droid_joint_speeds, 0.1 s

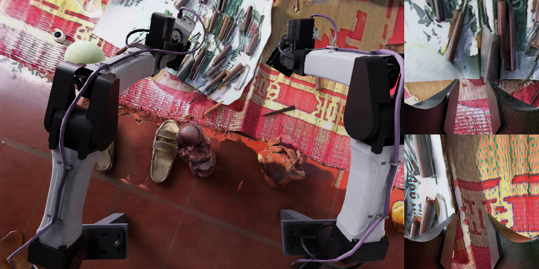R joints 5 151 94 -2 10 34, 538 -265 108, 53 -13 -84, -48 -86 -17, 40. L joints -20 159 112 -4 3 15, 565 94 115, 56 -26 -78, -55 -83 -12, 37. Camera 177 12 835, 15 -1 -99, -2 -100 1

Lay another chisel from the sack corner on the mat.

[0.32, 0.09, 0.17, -0.22, 0.28, 0.55, 0.53, -0.02, 0.21, 0.30, -0.18, -0.03, -0.03, 0.56]
